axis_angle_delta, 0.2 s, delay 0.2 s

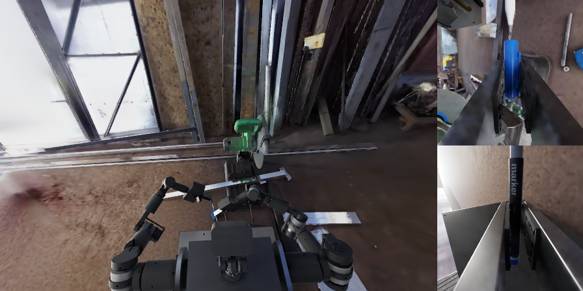R 324 54 268, -22 78 -59, 15 -57 -81, 8. L 430 98 267, -14 -84 -52, -14 54 -83, 11. Camera -47 22 1396, 64 0 -77, -4 -100 -3

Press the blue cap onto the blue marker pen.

right position: 0.0 -0.1 0.0; rotation: -0.82 -0.03 0.57 0.3; gripper: 0.0
left position: -2.1 -0.6 0.0; rotation: 0.94 -0.32 -0.14 0.3; gripper: 0.0
